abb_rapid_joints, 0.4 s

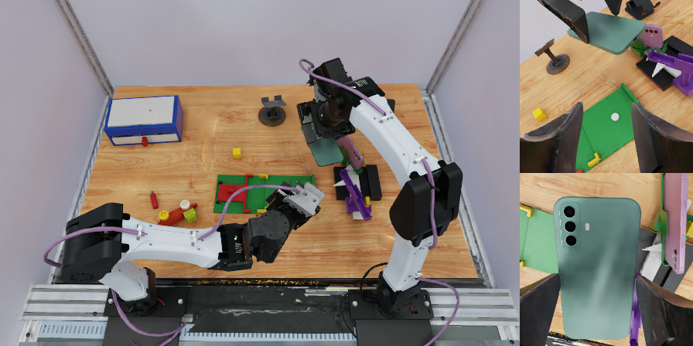R joints 24 104 103 -62 3 7, 375 -141 203, 44 14 -89, 28 -96 -1, 71. L joints -80 87 49 30 -50 13, 206 -71 229, 87 -49 -9, -49 -81 -32, 42. Camera -196 -4 958, 52 2 -85, 1 -100 -2
T_ROB_R: MoveAbsJ [23.8,103.6,102.5,-61.6,3.0,7.3], vmax, fine, tool0;
T_ROB_R: g_MoveTo 70.5;
T_ROB_L: MoveAbsJ [-79.9,87.0,49.3,29.6,-50.2,12.8], vmax, fine, tool0;
T_ROB_L: g_MoveTo 42.4;

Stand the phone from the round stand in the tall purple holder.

T_ROB_R: MoveAbsJ [29.2,106.3,100.2,-58.0,5.5,11.3], vmax, fine, tool0;
T_ROB_R: g_MoveTo 30.1;
T_ROB_L: MoveAbsJ [-80.6,84.5,49.4,24.9,-52.1,13.9], vmax, fine, tool0;
T_ROB_L: g_MoveTo 42.8;
